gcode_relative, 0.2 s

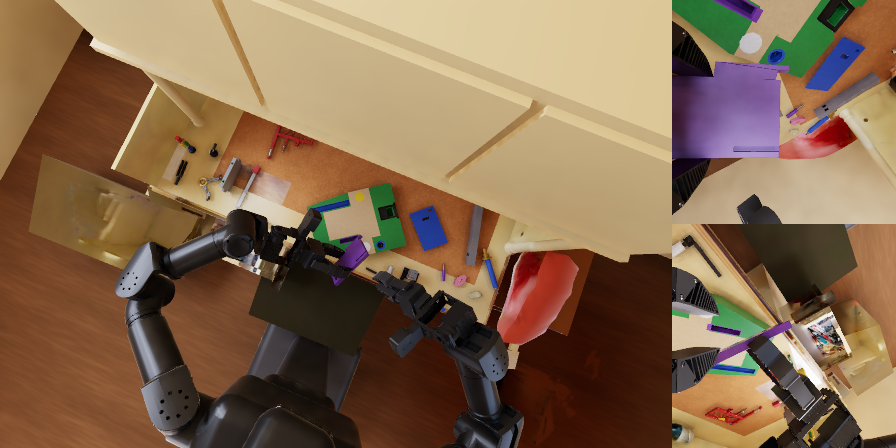R 412 -86 224, 10 67 -73, 50 61 62, 30. L 423 9 142, 10 -88 -46, -48 -44 75, 72. Camera 413 46 1126, 11 4 -99, 38 -93 0

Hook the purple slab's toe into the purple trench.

T1 G91 G1 X4.4 Y10.6 Z0.2 A-1.8 B-1.5 C4.0 S30.2
T2 G91 G1 X0.0 Y0.0 Z0.0 A0.0 B0.0 C0.0 S31.1
